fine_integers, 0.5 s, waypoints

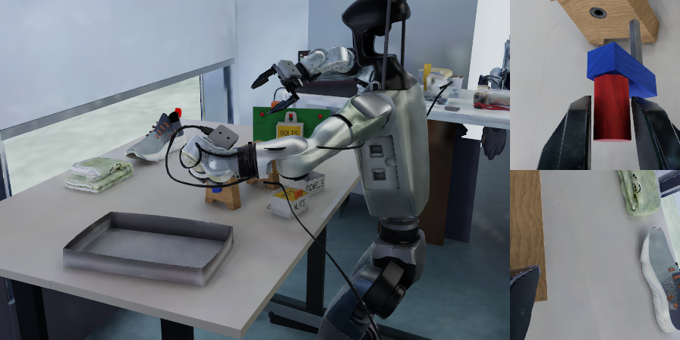R 334 -58 234, 66 49 -57, 71 -19 67, 75. L 309 248 125, 37 -73 -58, -89 -8 -46, 17. Camera -339 1240 549, 45 -83 -33, -88 -47 0
33350,-5836,23441,18546,18987,13803,7528,30913,24777,12497,17155,-19520,13036,1736

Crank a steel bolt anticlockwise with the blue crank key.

32327,-6703,21404,22575,21012,12079,8676,30727,24880,12476,17159,-19518,12973,0
